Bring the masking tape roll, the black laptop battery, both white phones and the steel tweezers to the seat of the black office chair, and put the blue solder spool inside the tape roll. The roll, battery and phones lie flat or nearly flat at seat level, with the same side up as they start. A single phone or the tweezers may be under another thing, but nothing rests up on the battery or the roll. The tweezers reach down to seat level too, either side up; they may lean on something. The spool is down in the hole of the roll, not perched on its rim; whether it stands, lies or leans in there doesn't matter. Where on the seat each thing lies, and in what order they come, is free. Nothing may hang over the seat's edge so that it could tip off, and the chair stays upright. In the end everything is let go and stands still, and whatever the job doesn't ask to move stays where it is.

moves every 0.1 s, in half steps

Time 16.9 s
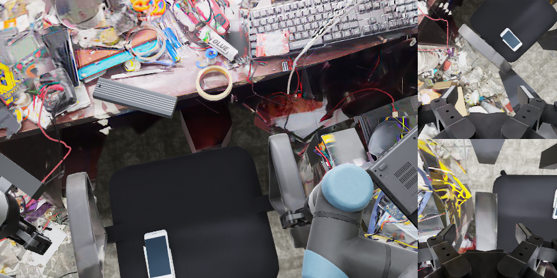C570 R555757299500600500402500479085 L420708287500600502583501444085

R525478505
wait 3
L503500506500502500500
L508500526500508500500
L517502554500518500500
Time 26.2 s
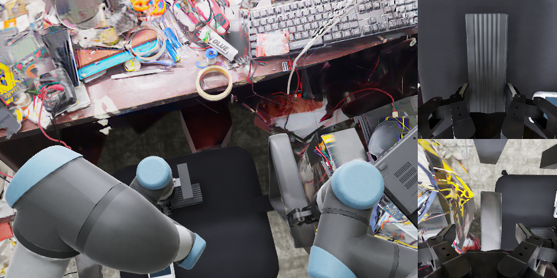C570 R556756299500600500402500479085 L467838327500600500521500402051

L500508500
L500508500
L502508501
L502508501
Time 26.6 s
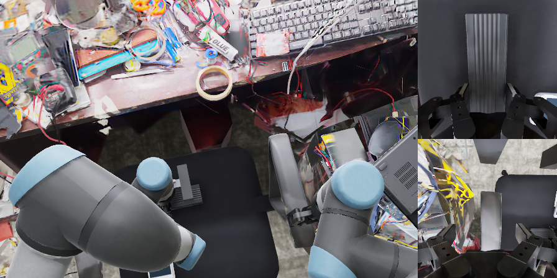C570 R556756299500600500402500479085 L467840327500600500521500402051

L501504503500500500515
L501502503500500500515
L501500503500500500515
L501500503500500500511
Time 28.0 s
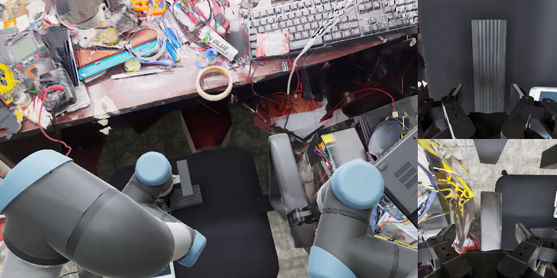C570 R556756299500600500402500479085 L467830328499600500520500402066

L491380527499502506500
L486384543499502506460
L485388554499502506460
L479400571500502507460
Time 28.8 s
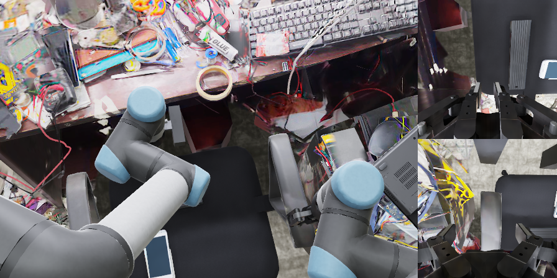C570 R556756299500600500402500479085 L460798350491600498518500402020

L469430600500502507500
L468432599499502506500
L469434597499502506500
L469434597499502506500
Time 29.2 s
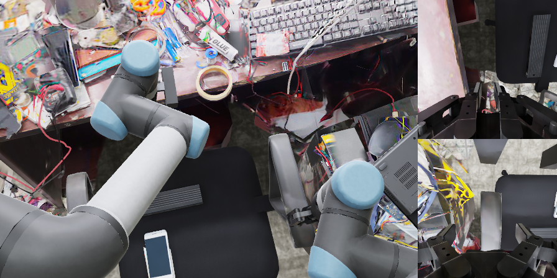C570 R556756299500600500402500479085 L455785368487599498516500401020

L469436597500502507500
L469436597500502507500
L469436597499502506500
L469436597499502506500
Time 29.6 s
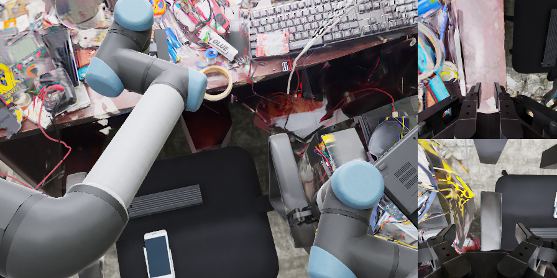C570 R556756299500600500402500479085 L449771389482598497515500401020

L469436597498502508500
L479462560
L490484524
hold
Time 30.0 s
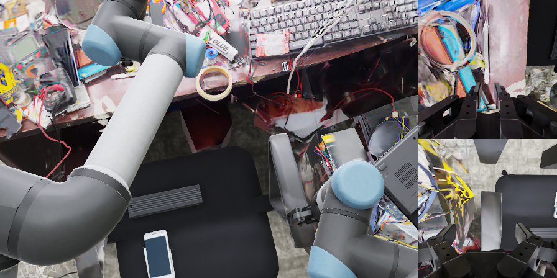C570 R556756299500600500402500479085 L445765399479598497514500401020

hold
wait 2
L486540501
L461614496500500504500
L450644490499502509500
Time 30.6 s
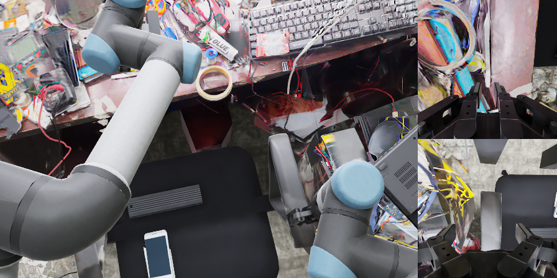C570 R556756299500600500402500479085 L442776398478597497514500401020

L467594490499502506500
L490530494
L498504496
L499504497
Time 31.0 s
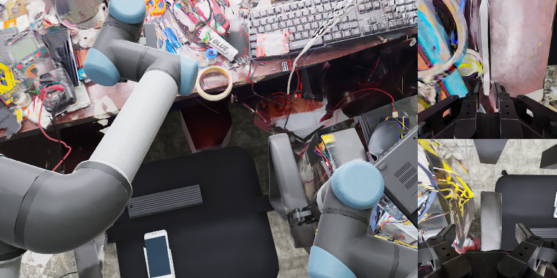C570 R556756299500600500402500479085 L439784398476597497513500401020

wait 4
L500504500
L500504500
L500504500
L500502500
L500504500
L500504500
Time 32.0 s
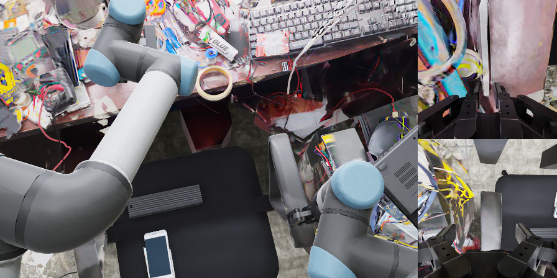C570 R556756299500600500402500479085 L439785397476597497513500401020

L500504500
L498504499
L500504500
L500500500
hold
L500498500
hold
L500498500500500500480
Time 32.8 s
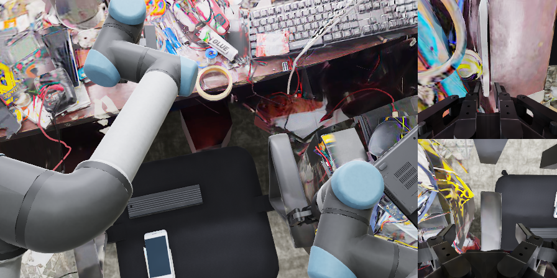C570 R556756299500600500402500479085 L439785397476597497513500401020

L500498500500500500480
L500498500500500500481
L500494500500500500494
L508466502500500500494
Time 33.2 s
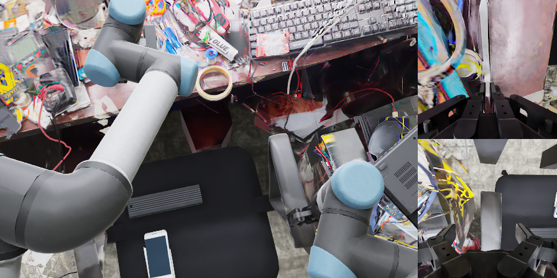C570 R556756299500600500402500479085 L439784397476597496513499401006

L515438502500500500494
L525422480
L532422454
L537424429
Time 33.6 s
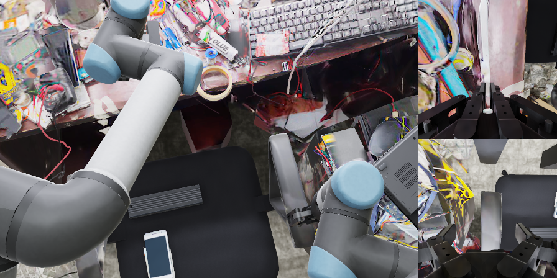C570 R556756299500600500402500479085 L442773392476597496513499401006

L537428420
L538432415
L539432414
L539430414
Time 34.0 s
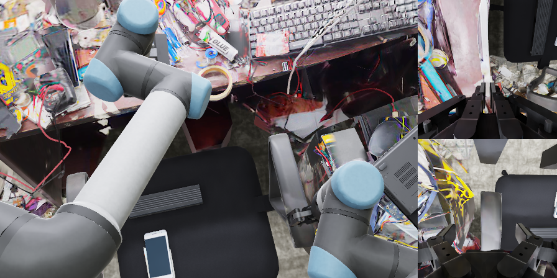C570 R556756299500600500402500479085 L449762376476597496513499401006

L537430413
L525454445
L511478477
L503494499
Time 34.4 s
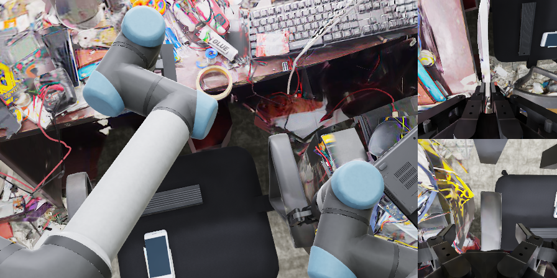C570 R556756299500600500402500479085 L452755367476597496513499401006

L503494499
L503496499
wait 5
L504514500
L513556501
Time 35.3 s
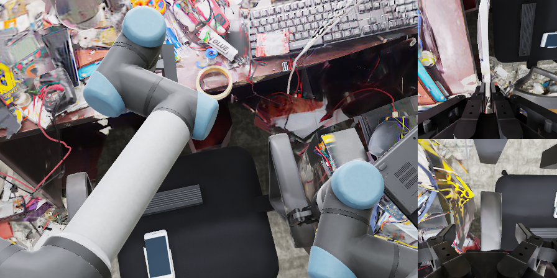C570 R556756299500600500402500479085 L453756367476597497513500401006

L527616497500498500494
L537674489500496500494
L538712474500494500494
L535734456500494500494
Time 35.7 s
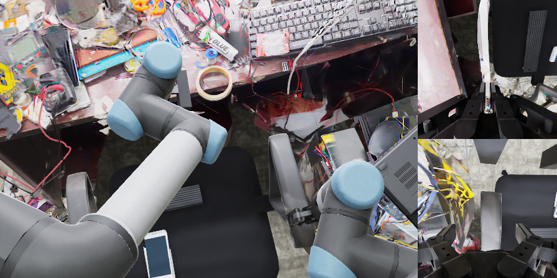C570 R556756299500600500402500479085 L459787365477597497516501401006

L527738434499494502494
L517726420497494501494
L506702411497494501494
L498668413
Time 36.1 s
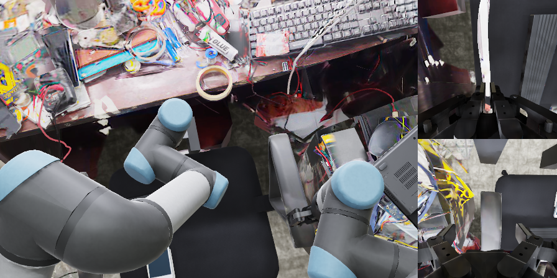C570 R556756299500600500402500479085 L463825351477597496519500402006

L492628426
L492580451499498502494
L494538475
L496514491
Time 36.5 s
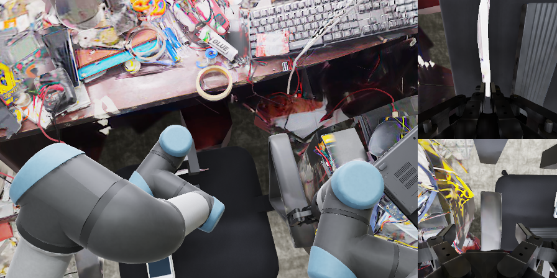C570 R556756299500600500402500479085 L462838343476597495521500402006

L498506496
L498506496
L498506496
L498504499
hold
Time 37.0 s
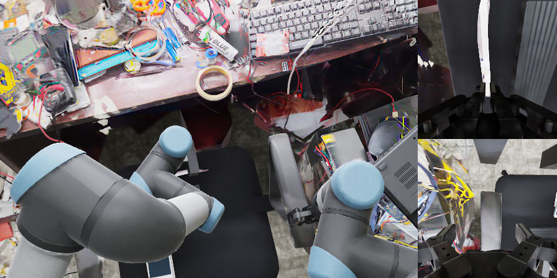C570 R556756299500600500402500479085 L461839343476597495521500402006

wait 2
L500502500
L500506500
L500508500
L502508501
L501506503
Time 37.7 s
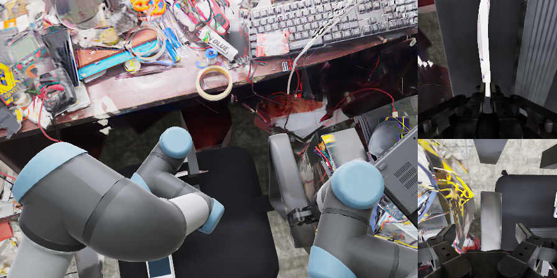C570 R556756299500600500402500479085 L461840342476597495521500402006

L501506503
L501504503500500500514
L501502503500500500514
L501500503500500500514
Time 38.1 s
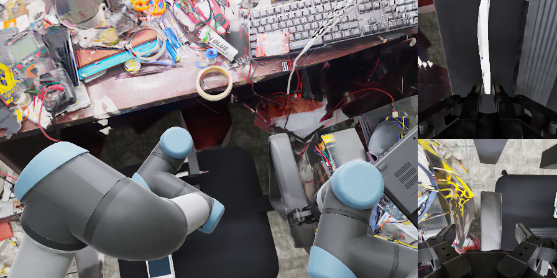C570 R556756299500600500402500479085 L461841342476597495521500402018

hold
hold
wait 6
L506452506501500498500
L514406513
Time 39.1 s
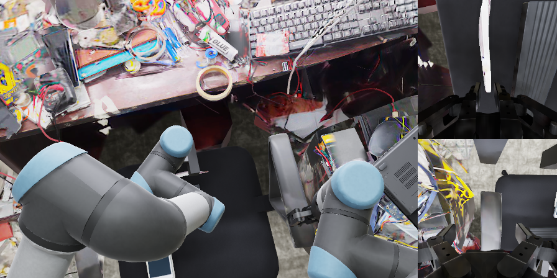C570 R556756299500600500402500479085 L462837343476597495520500402020

L531376530501500494500
L544384540503500490500
L553386547503500488500
L553384547503498488500
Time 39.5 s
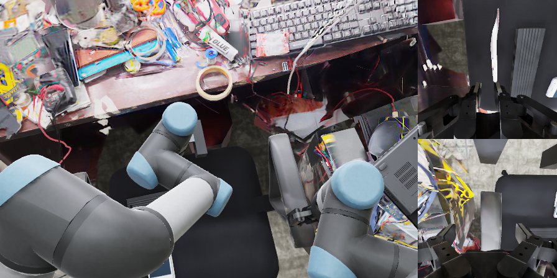C570 R556756299500600500402500479085 L469816350481598496521500402020

L554384550502500489500
L554384550504500489500
L556386551504500489500
L559386553504498489500
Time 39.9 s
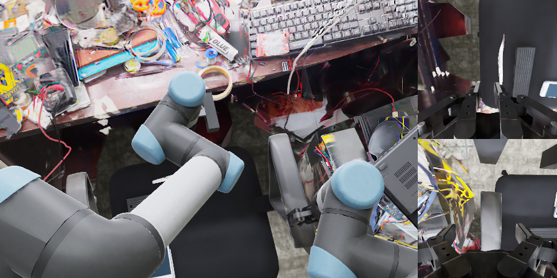C570 R556756299500600500402500479085 L479796359488599497521500402020

L566392557503500490500
L570398562503500490500
L576408565503500488500
L578414569503500488500
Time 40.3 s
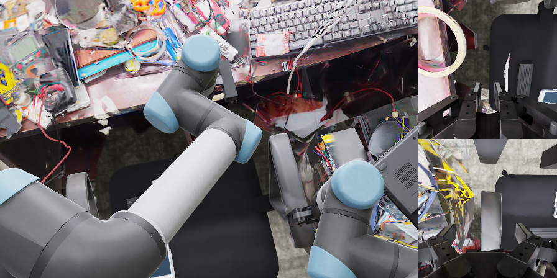C570 R556756299500600500402500479085 L490780369493600499521500402020

L583422572502500489500
L585426573503500490500
L554456546501500494500
L523482516
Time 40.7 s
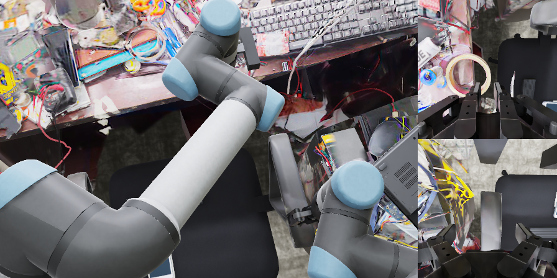C570 R556756299500600500402500479085 L503767382500600500521501402020

L502502497
hold
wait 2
L504512498
L502522497
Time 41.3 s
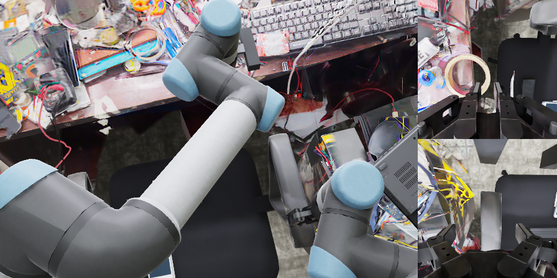C570 R556756299500600500402500479085 L503768382500600500521500402020

L502532497
L500534496
L502536497
L500536496498498499500
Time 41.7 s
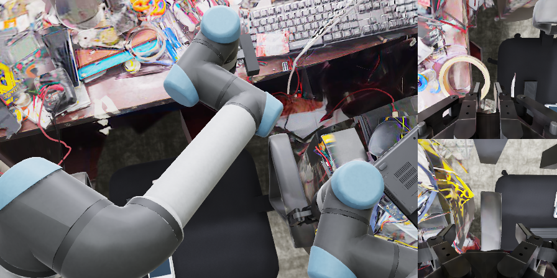C570 R556756299500600500402500479085 L504774382500600500521500402020

L502534497
L500532496
L499530497
L499530497
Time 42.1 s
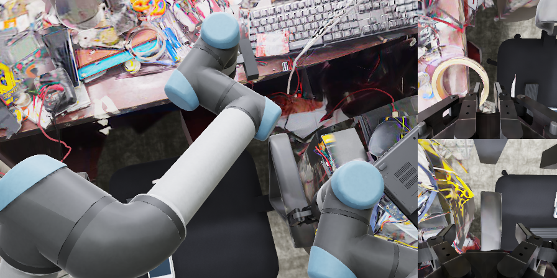C570 R556756299500600500402500479085 L504778381500600500522500402020

L499524497
L499520497
L499516497
L499518497
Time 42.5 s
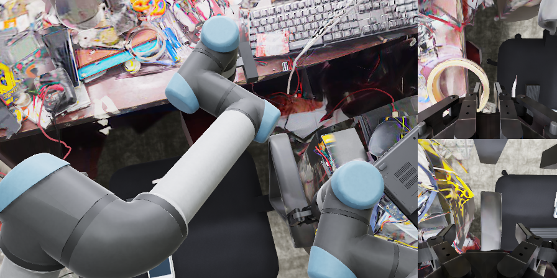C570 R556756299500600500402500479085 L504782381500600500522500402020

L499512497500500500480
L499508497500500500480
L499504497500500500481
L498504499500500500489
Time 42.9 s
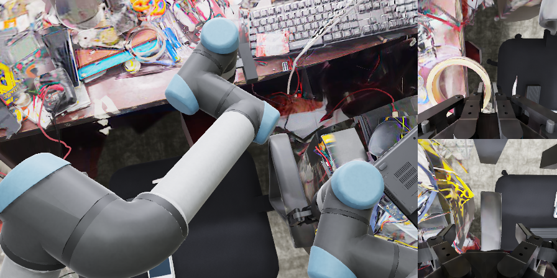C570 R556756299500600500402500479085 L504783381501600500522500402011

L498504499500500500489
L499504497500500500489
L499504497
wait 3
L500476484
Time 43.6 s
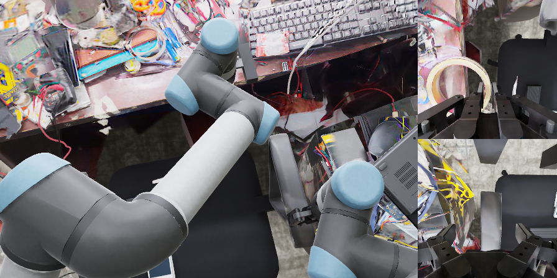C570 R556756299500600500402500479085 L504783381501600500522500402011

L502448469
L509428433
L512426408
L511450430
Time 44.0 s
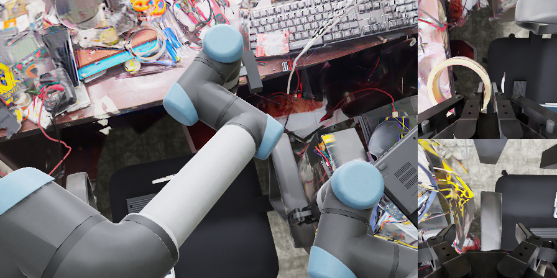C570 R556756299500600500402500479085 L505772369500600500522500402011

L504474473
L502496501
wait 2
L505508496
L515542483
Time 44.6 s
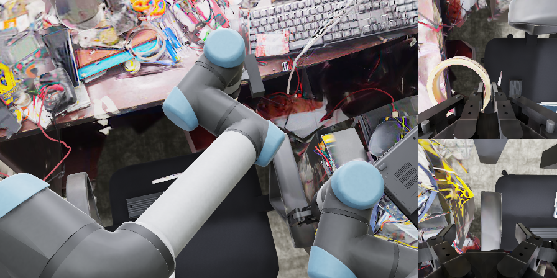C570 R556756299500600500402500479085 L506771367501600500522500402011

L528588463
L538632439
L541660418
L535676396
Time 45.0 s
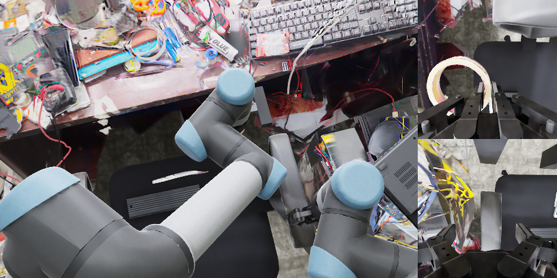C570 R556756299500600500402500479085 L513795356501600500522500402011

L526680381
L512672368
L499654367
L487630375
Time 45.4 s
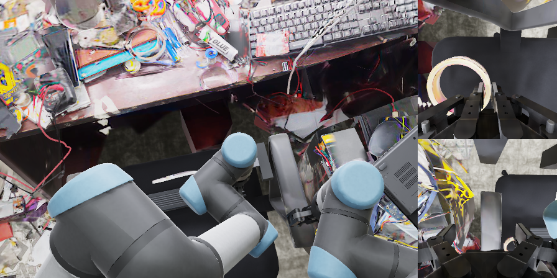C570 R556756299500600500402500479085 L515825333501600500522500402011

L480602391
L479576413
L484546444
L492522474
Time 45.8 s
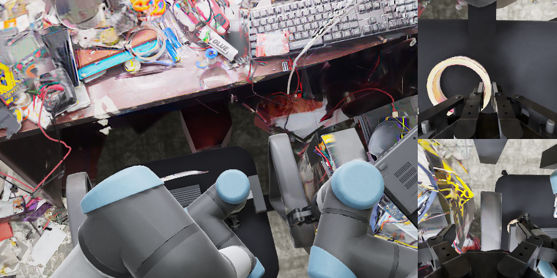C570 R556756299500600500402500479085 L512837319501600500522500402011

L498506492
L498502496
L498502496
hold
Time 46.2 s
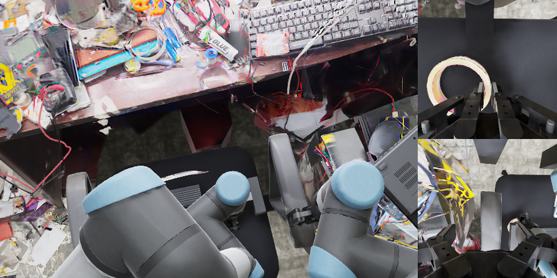C570 R556756299500600500402500479085 L512838318501600500522500402011

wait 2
L500504500
L500506500
L500508500
L502506501
L502508501
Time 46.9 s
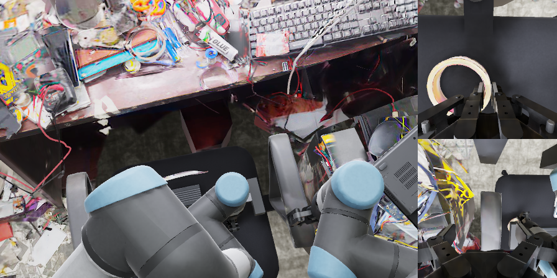C570 R556756299500600500402500479085 L512839317500600500522500402011

L502506504
L502504504500502500514
L502500504500502500513
L502500504500500500513
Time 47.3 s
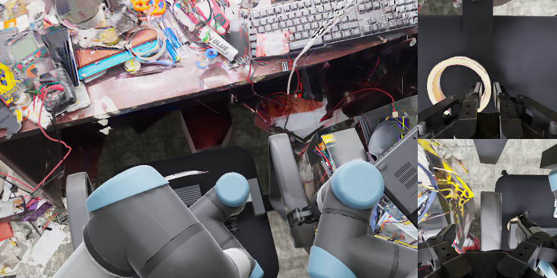C570 R556756299500600500402500479085 L512840318500600500521500402021

L502500504502500501505
hold
hold
hold
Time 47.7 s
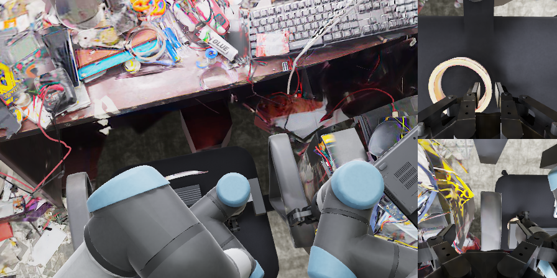C570 R556756299500600500402500479085 L512840318500600500521500402024

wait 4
L498456515500496500500
L495410532500494500500
L491390567500486500500
L487404590500482500500
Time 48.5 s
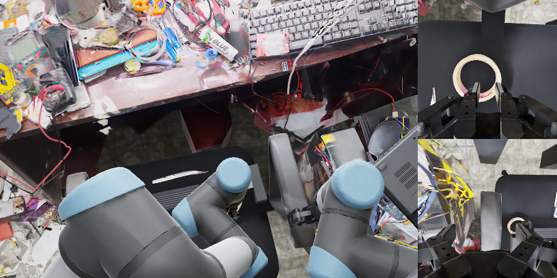C570 R556756299500600500402500479085 L511826325499600500526500403024

L486416608501480498526
L486414608501480498526
L486412608501480498525
L485412605501480498512
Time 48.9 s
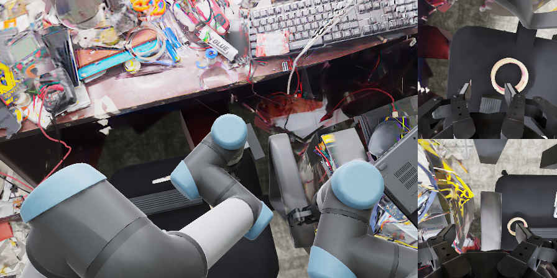C570 R556756299500600500402500479085 L508812344499600500538500408050

L485412605501480498500
L485412605501480498500
L486410608501478498500
L484410607501478498500
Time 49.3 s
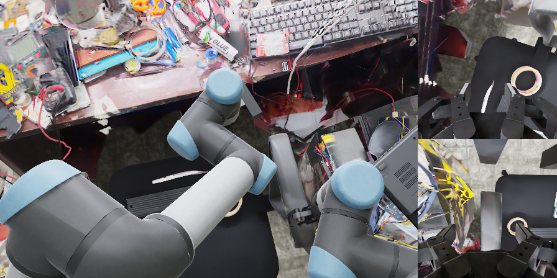C570 R556756299500600500402500479085 L506796364500600500550500413050

L484414607500478500500
L482418606500480500500
L483422608500480500500
L481422607500480500500
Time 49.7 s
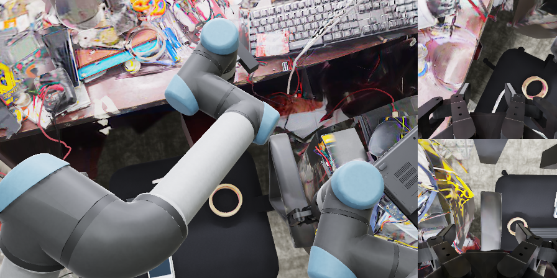C570 R556756299500600500402500479085 L503781383500600500560500420050

L483426608500480500500
L480428609500480500500
L481430612500480500500
L479430611500478500500
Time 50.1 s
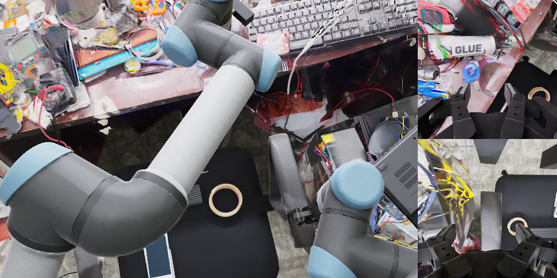C570 R556756299500600500402500479085 L500767403500600500570500428050

L487458569500486500500
L491486527500494500500
L496502500
hold
